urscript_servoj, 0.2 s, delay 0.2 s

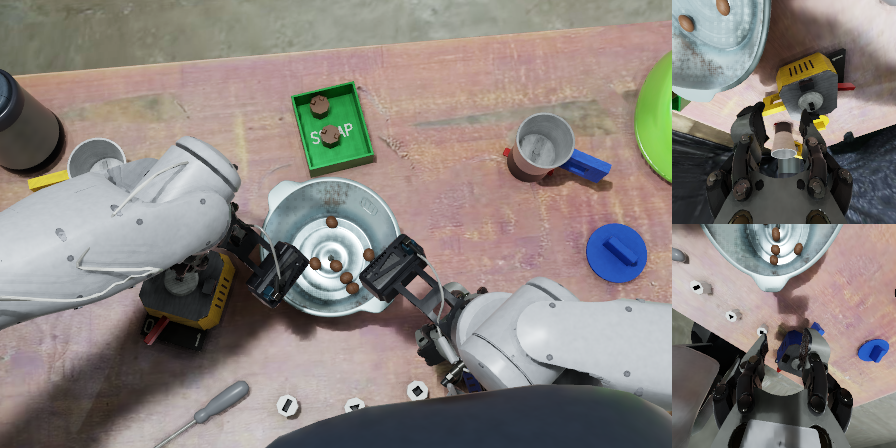R joints -34 -40 6 -126 -34 38 68, 274 -100 146, 19 18 -96, 64 -77 -2, 45. L joints 3 -58 21 -89 63 -57 -35, 392 166 121, 1 5 -100, -75 66 2, 43. Camera 194 27 1082, 22 -2 -98, -9 -100 0
servoj([-0.5888, -0.7059, 0.0962, -2.1971, -0.5856, 0.6712, 1.1915]) # right
rq_move(160) # right
servoj([0.0525, -1.0098, 0.3636, -1.5619, 1.0979, -0.9912, -0.6071]) # left
rq_move(163) # left

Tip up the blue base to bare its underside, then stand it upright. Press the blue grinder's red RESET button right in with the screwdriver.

servoj([-0.7452, -0.5900, 0.1508, -2.1800, -0.5522, 0.8609, 0.9924]) # right
rq_move(158) # right
servoj([-0.3104, -1.2303, 0.8872, -1.5756, 2.1293, -0.6391, 0.4797]) # left
rq_move(161) # left
